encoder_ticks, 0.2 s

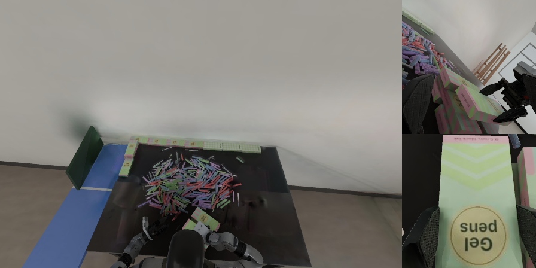R joints -32 -50 32 -48 79 66 -24, 191 -17 81, 34 60 -72, 86 -50 -1, 63. L joints 13 59 -16 -5 -91 -5 -60, 221 148 134, 60 -77 22, -65 -31 70, 81. Camera -57 -27 1113, 69 3 -73, 8 -100 3
1685,1481,2413,1501,2949,2796,1774,63,2192,2724,1868,1989,1014,1995,1367,81

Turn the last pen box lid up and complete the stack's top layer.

1692,1481,2416,1500,2931,2792,1783,48,2192,2724,1868,1989,1014,1995,1367,82
